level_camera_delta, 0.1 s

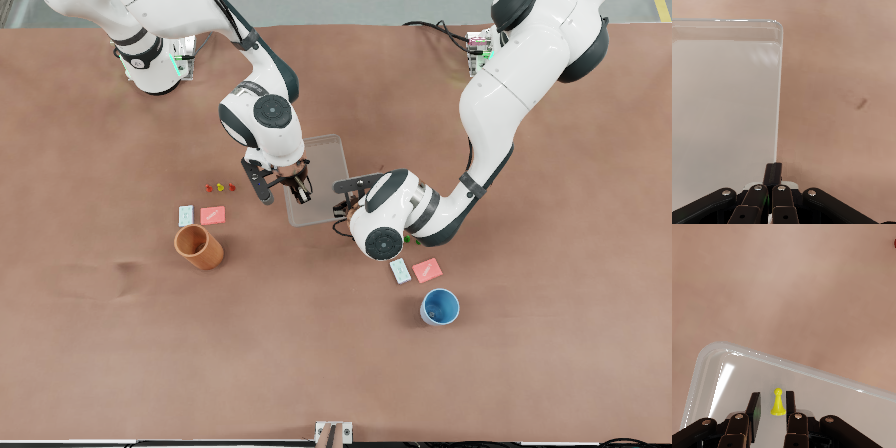R -117 986 449, 2 100 -2, -47 3 88, 25. L 29 1008 440, -13 79 60, 98 0 21, 2. Camera 1037, -2 94 35, 100 2 0

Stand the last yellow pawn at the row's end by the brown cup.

R499523501501500501499 L500500500500500500498
